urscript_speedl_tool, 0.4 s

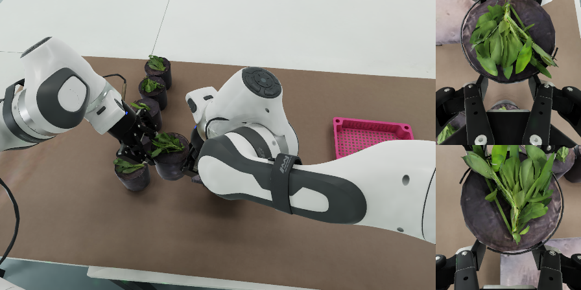R -79 664 393, -43 90 11, 21 -3 98, 56. L -162 665 413, 48 87 -13, -21 -3 -98, 56. Camera 864, -1 84 55, 100 1 0

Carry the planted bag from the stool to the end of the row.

speedl(in_tool([0.077, -0.076, 0.044, 0.00, 0.00, 0.00]), a=5) # right
rq_move(92) # right
speedl(in_tool([-0.076, 0.077, -0.044, 0.00, 0.00, 0.00]), a=5) # left
rq_move(93) # left
